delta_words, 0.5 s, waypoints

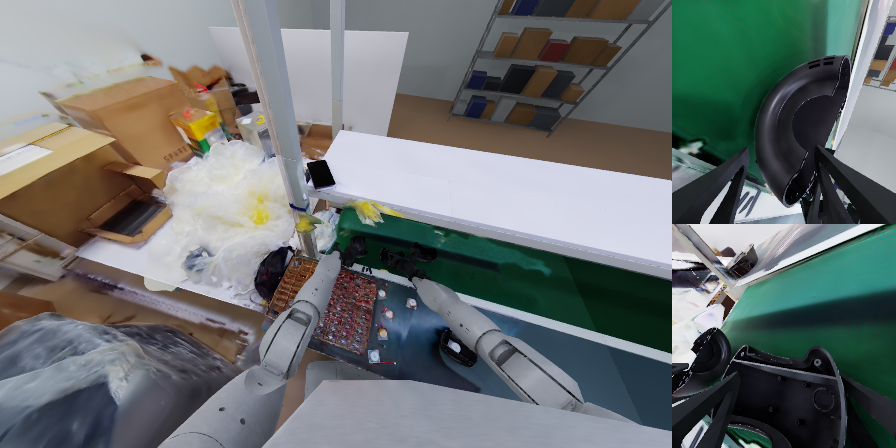R 320 913 472, -29 43 86, 87 50 5, 89. L 109 922 491, 59 63 51, 39 -77 51, 63. Base. Camera 959, 0 80 60, 100 0 0

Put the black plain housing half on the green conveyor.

R left 10 up 8 near 7 tipaway 1 ccw 1 tipleft 1 open 1 L right 2 up 20 away 3 tipaway 1 open 1 B500500500
